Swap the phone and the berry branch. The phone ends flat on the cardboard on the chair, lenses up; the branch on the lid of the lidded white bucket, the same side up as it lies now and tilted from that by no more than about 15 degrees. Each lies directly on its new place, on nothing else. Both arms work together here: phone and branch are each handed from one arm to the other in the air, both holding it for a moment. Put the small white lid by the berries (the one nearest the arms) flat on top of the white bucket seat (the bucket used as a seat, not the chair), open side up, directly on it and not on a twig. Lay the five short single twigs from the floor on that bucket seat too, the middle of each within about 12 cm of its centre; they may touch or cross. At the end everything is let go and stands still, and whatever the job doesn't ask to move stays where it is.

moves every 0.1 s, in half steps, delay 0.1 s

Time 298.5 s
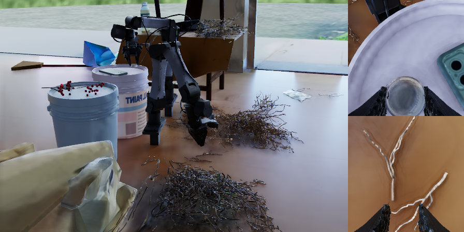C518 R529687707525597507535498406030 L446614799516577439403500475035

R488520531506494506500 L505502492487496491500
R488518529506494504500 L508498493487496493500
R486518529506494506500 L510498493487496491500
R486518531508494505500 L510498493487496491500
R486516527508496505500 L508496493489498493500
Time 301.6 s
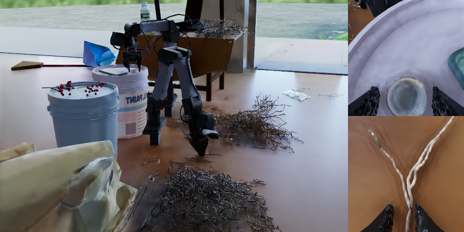C518 R530701712523597511540501408019 L447621798521572434404502473052

R500504496500504502492 L498504504
R498504496500502502493 L498504504
R498504496498502502494 L498504504
R496502494498502502495 L498504502
R496502494498502502495
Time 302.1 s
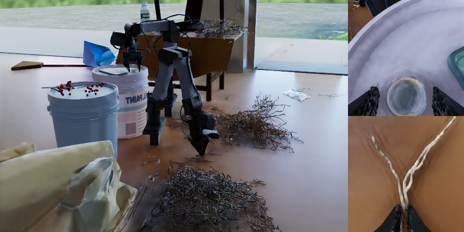C518 R531701713524596512539502408006 L447621798520572434404502473052

R494504494498502504495
R494504494
R496502494
R495502492
R495484492496502502506 L500488502
R495464492 L500476502
R495438492 L500460502
R497414492 L502444500
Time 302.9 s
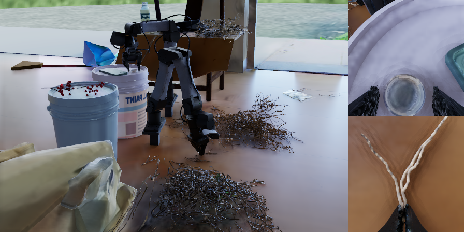C518 R530699714523597513539503408005 L446619799517574435403500475052

R503400488 L506436496
R505402486 L508442493496496494500
R499430492 L512462495497496492500
R494454496 L512476495497496492500
R494468496 L512482495497496492500
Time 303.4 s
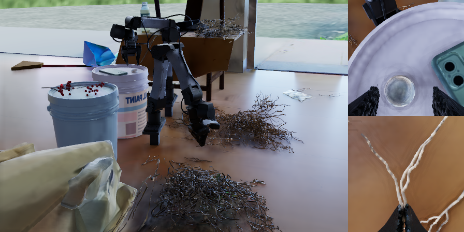C518 R531690713523597512539502408005 L446613799516575436403499475052

R499470492 L508482493495496492500
R503470488 L507480491494496494500
R507472485494500496500 L507482489494496494500
R507480487 L507482491492496497500
R502492496 L507486491494496496500
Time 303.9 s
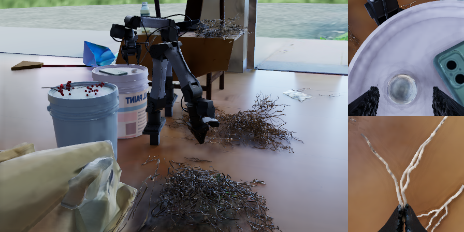C518 R531686712523597511538501408005 L446612799517575436403501475052

L508490493494496496500
L506494494494496496500
L504496496
hold
hold
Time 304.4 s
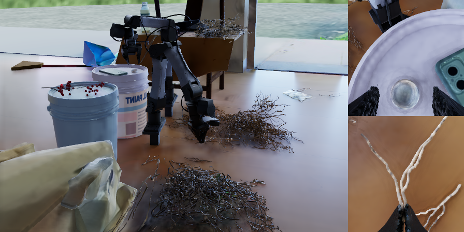C518 R531686712523597511538501408005 L447610798520573435404502473052

hold
hold
hold
R498486526502490500500 L526494500504504502500
R496470550506480500500 L556488498506510504500
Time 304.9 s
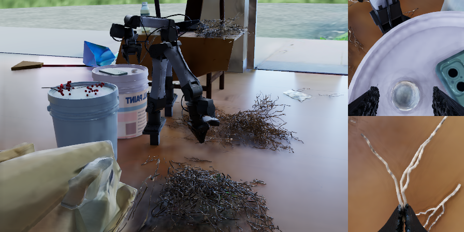C518 R531684713524597510539500408005 L448610798521573435404503473052

R492458575508472499500 L580480498510514505500
R488470573510476501500 L567480505509516507500
R480474584514474503500 L553484508509522509509
R473478592518474505500 L549498506511526507509
R472470606518468503500 L560504503511526507505
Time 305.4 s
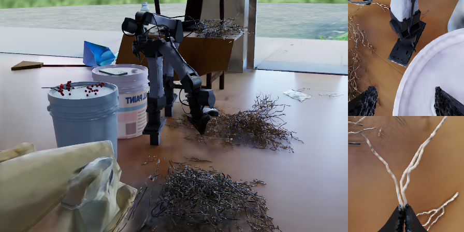C518 R531675723524596513554498416005 L467606797520576439404505474060

R477476590518474503500 L542498505507526510500
R473476590518474503500 L537496507503530512509
R471478592518474503500 L537498505503532512509
R470470603518468501500 L550502504503532510505
R473478586516474503500 L528496502499532510500
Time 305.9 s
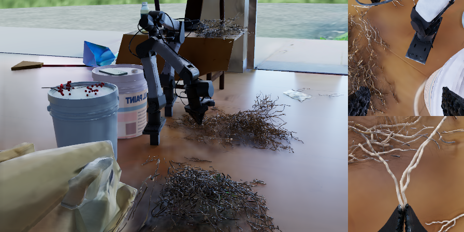C518 R529668736524595519567498426005 L483606800518580442403505477068

R468478585516474503500 L524496502495536510509
R465476587518474505500 L528498500493536511509
R463466595518470503500 L546500500493536509505
R468474579518476505500 L524492496488536507500
R468470577518476505500 L518492495485542507509
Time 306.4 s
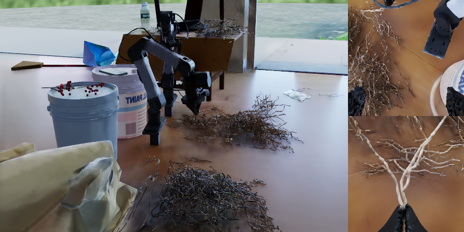C518 R524661750522594527579499439005 L499608804516583446402504478077

R472462576518476505500 L521494492483544507509
R473448586518472503500 L544496497480538506505
R481452570518478501500 L523490490478540504500
R477450568518480503500 L519494488476544502509
R471448570518480505500 L527500490476544502509
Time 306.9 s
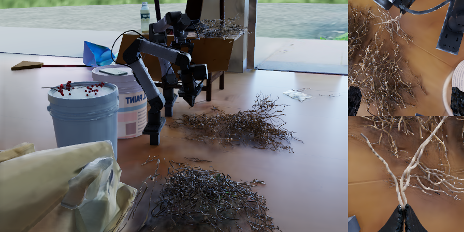C518 R519654762516592535590501456005 L512609808509582443401502487091

R468438581520474504500 L546508496478540504505
R475446566518482505500 L527504492478540502500
R471448562519482507500 L522506494476542502500
R465446567519480509500 L528508500474540502500
R460438575519474507500 L541508509472536502500
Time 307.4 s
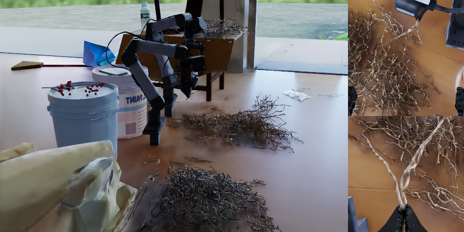C518 R515644774510590543596502472005 L526613812504580440400501495093

R467446563517480507500 L524506500474534504500
R463448561517482507500 L514500495472532502500
R459448563517480507500 L512492495470530498500
R454440574518474505500 L520492500470524500500
R468452555516482505500 L510488493472522500500
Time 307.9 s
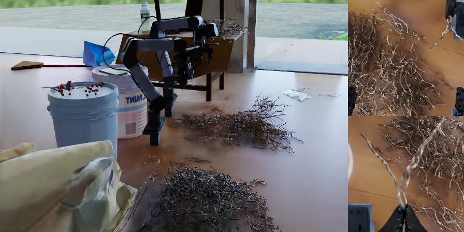C518 R508635785503587549600502491005 L535618816497578437400499504093

R468454557518482503500 L505484488472520500500
R465456563518478501500 L503476488472518498500
R461452569520474496500 L505476490472514498500
R464448577523474492500 L501476486474512500500
R468450583527474488500 L492474481476510500500
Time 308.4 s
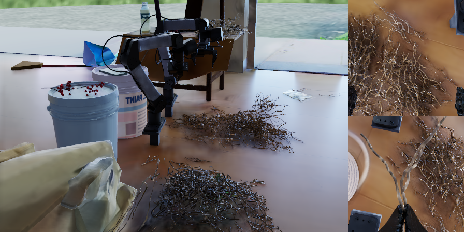C518 R499629794496584554600499509005 L538620818494576435400500509093

R478454578527478488500 L488472479478510500500
R482452584531480486500 L488472479478508500500
R483448590533480483500 L488472479478506502500
R483448586533480485500 L488472479478506502500
R479446586533480485500 L490474481480504502500
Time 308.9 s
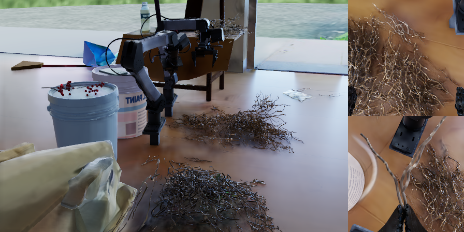C518 R491624805491578562596490527005 L538619817493574433401501512093

R475444586533480485500 L491478485484504501500
R467442589533478485500 L493482488488502503500
R462442585529478486500 L495488492490500503500
R458440581525478488500 L498494496
R450440582521476488500
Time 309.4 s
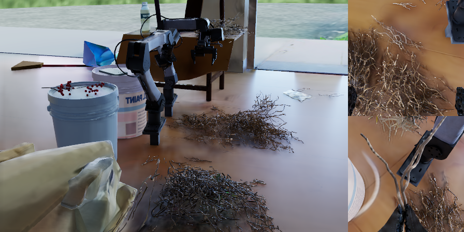C518 R480618816482572567588481544005 L537616815492569428401501513093

R469454569517484493500
R463460561512484493500
R450462554504480494500 L500504502
R440460553501476492500 L498504502
R435470539491472493500
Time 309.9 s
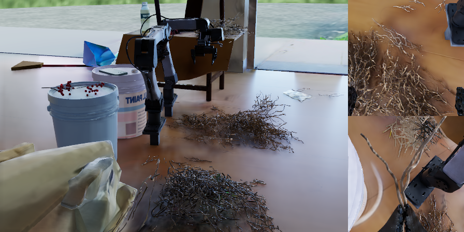C518 R468611824473572564577476559005 L537616815492569428401501513093

R432484523481472489500
R427494510473466486500
R428504500469464484500
R437512487466466481500
R442518478464464479500
